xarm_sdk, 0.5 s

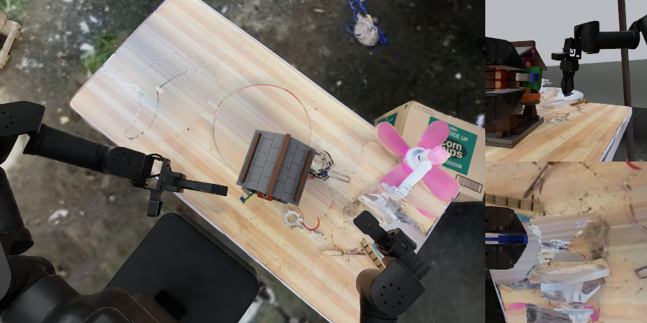R 553 -401 65, 21 -19 -96, 96 -13 24, 12. L 358 76 128, 48 -88 1, 1 -1 -100, 28. Camera 342 -12 985, 14 11 -98, 62 -78 0
right.set_servo_cartesian([553.4, -401.1, 65.2, 165.9, 8.8, 80.2])
right.set_gripper_position(97)
left.set_servo_cartesian([357.6, 76.5, 127.9, -89.4, 0.1, -151.6])
left.set_gripper_position(224)

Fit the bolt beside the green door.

right.set_servo_cartesian([493.2, -359.3, 70.6, 145.2, 8.7, 80.8])
right.set_gripper_position(0)
left.set_gripper_position(220)
